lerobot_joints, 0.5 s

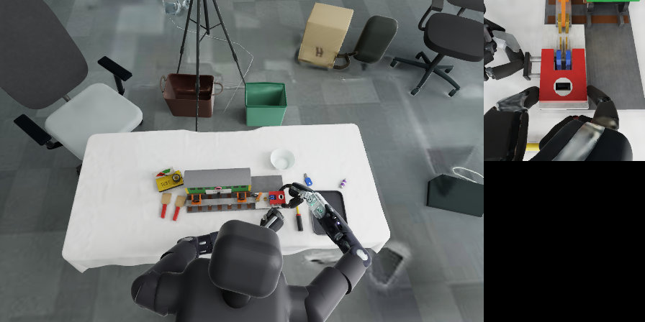R joints -54 -55 55 -72 -13 7 26, 419 -177 51, -8 61 -79, 99 13 0, 55, tips 17 4 126, 21 86 147, 6 39 86, -11 34 83, -29 33 81. L joints -52 -11 -60 -63 -131 13 -31, 358 -142 44, 92 -7 -38, 11 -90 42, 0, tips -34 22 128, -30 57 142, -11 34 85, 6 36 82, 22 39 80. Camera -10 -12 1197, 46 2 -89, 7 -100 2
{"right_j1.pos": -54.0, "right_j2.pos": -54.8, "right_j3.pos": 55.4, "right_j4.pos": -71.9, "right_j5.pos": -13.2, "right_j6.pos": 6.7, "right_j7.pos": 25.7, "right_grip.pos": 54, "right_thumb_x.pos": 17.3, "right_thumb_y.pos": 4.2, "right_thumb_z.pos": 126.4, "right_index_x.pos": 21.4, "right_index_y.pos": 86.2, "right_index_z.pos": 147.5, "right_middle_x.pos": 5.8, "right_middle_y.pos": 38.5, "right_middle_z.pos": 86.4, "right_ring_x.pos": -11.3, "right_ring_y.pos": 34.4, "right_ring_z.pos": 82.8, "right_little_x.pos": -28.5, "right_little_y.pos": 32.6, "right_little_z.pos": 80.7, "left_j1.pos": -51.6, "left_j2.pos": -10.7, "left_j3.pos": -60.1, "left_j4.pos": -62.8, "left_j5.pos": -130.6, "left_j6.pos": 12.8, "left_j7.pos": -31.0, "left_grip.pos": 0, "left_thumb_x.pos": -34.1, "left_thumb_y.pos": 22.3, "left_thumb_z.pos": 127.5, "left_index_x.pos": -30.1, "left_index_y.pos": 57.2, "left_index_z.pos": 141.6, "left_middle_x.pos": -11.5, "left_middle_y.pos": 34.3, "left_middle_z.pos": 84.6, "left_ring_x.pos": 6.1, "left_ring_y.pos": 36.2, "left_ring_z.pos": 82.4, "left_little_x.pos": 22.0, "left_little_y.pos": 38.5, "left_little_z.pos": 79.6}

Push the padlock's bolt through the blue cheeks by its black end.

{"right_j1.pos": -54.0, "right_j2.pos": -54.8, "right_j3.pos": 55.4, "right_j4.pos": -71.9, "right_j5.pos": -13.2, "right_j6.pos": 6.7, "right_j7.pos": 25.7, "right_grip.pos": 8, "right_thumb_x.pos": 17.3, "right_thumb_y.pos": 4.0, "right_thumb_z.pos": 126.3, "right_index_x.pos": 21.4, "right_index_y.pos": 85.8, "right_index_z.pos": 147.5, "right_middle_x.pos": 5.8, "right_middle_y.pos": 38.5, "right_middle_z.pos": 86.4, "right_ring_x.pos": -11.3, "right_ring_y.pos": 34.4, "right_ring_z.pos": 82.8, "right_little_x.pos": -28.5, "right_little_y.pos": 32.6, "right_little_z.pos": 80.7, "left_j1.pos": -53.1, "left_j2.pos": -10.8, "left_j3.pos": -58.4, "left_j4.pos": -60.6, "left_j5.pos": -129.6, "left_j6.pos": 13.0, "left_j7.pos": -29.2, "left_grip.pos": 0, "left_thumb_x.pos": -34.0, "left_thumb_y.pos": 21.6, "left_thumb_z.pos": 127.6, "left_index_x.pos": -30.1, "left_index_y.pos": 57.2, "left_index_z.pos": 141.6, "left_middle_x.pos": -11.5, "left_middle_y.pos": 34.3, "left_middle_z.pos": 84.6, "left_ring_x.pos": 6.1, "left_ring_y.pos": 36.2, "left_ring_z.pos": 82.3, "left_little_x.pos": 22.0, "left_little_y.pos": 38.5, "left_little_z.pos": 79.6}
